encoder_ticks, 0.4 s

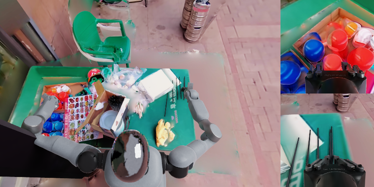R joints -20 47 -28 59 75 -32 15, 712 -412 11, 66 -4 -75, -7 -100 0, 11. L joints 137 19 -51 -66 -150 15 -24, 481 743 59, 32 38 -87, 77 -64 0, 52. Camera -83 -46 1417, 45 3 -89, 4 -100 -1
1817,2581,1724,2723,2900,1688,2216,11,3603,2259,1470,1302,344,2223,1773,52

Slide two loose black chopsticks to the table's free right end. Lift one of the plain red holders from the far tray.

1823,2580,1711,2720,2908,1688,2217,0,3597,2257,1471,1297,345,2222,1766,11
